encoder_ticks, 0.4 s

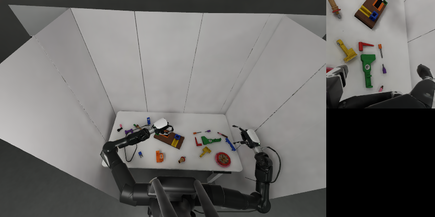R joints 13 -67 -38 -10 16 1 35, 369 -456 343, 41 61 -67, 86 -2 51, 104, tips -14 86 177, -11 216 174, -9 119 108, -35 125 113, -59 129 105. L joints -59 45 -70 -12 -6 2 6, 439 -16 257, -7 -63 -77, 47 -70 53, 19, tips 7 129 179, 7 171 177, 12 121 112, 39 124 115, 64 129 106. Camera -107 55 1200, 64 -1 -77, 1 -100 1
2195,1288,1617,1939,2225,2061,2446,104,-14,86,177,-11,216,174,-9,119,108,-35,125,113,-59,129,105,1372,2563,1253,1911,1982,2070,2111,19,7,129,179,7,171,177,12,121,112,39,124,115,64,129,106

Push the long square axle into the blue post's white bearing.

2150,1287,1681,1937,2268,2075,2457,37,-10,115,179,-8,185,179,-9,119,108,-35,125,113,-59,129,105,1372,2563,1255,1911,1980,2071,2108,0,7,129,179,7,171,178,12,121,112,39,124,115,64,129,106
